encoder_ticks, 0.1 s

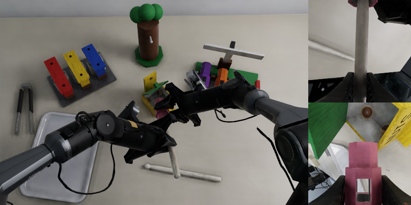R joints 20 114 -59 76 52 -17, 317 -27 96, 3 80 -60, -38 -55 -75, 38. L joints -45 89 -54 -52 36 -36, 197 -34 166, 5 -66 -75, 45 -65 61, 14. Camera -2 1 856, 41 0 -91, 0 -100 0
2273,3340,1382,2915,2635,1858,38,1539,3066,1438,1459,2459,1644,14

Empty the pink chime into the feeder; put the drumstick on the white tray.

2273,3340,1382,2915,2635,1858,27,1490,3017,1450,1521,2452,1549,0
